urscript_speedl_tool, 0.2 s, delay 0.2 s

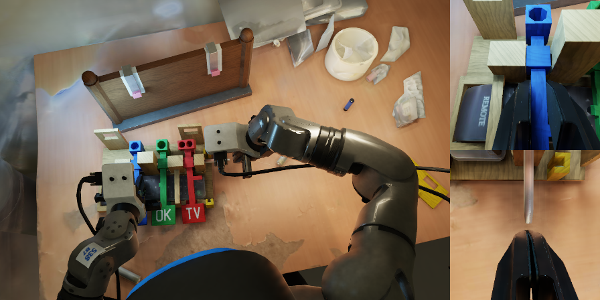R 23 643 215, -34 94 -5, -7 3 100, 0. L -174 639 174, -5 64 77, 100 0 7, 12. Camera 687, 0 94 34, 100 0 0

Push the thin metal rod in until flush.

speedl(in_tool([0.036, 0.003, 0.013, 0.00, 0.00, 0.00]), a=5) # right
rq_move(255) # right
speedl(in_tool([0.000, 0.000, 0.000, 0.00, 0.00, 0.00]), a=5) # left
rq_move(255) # left
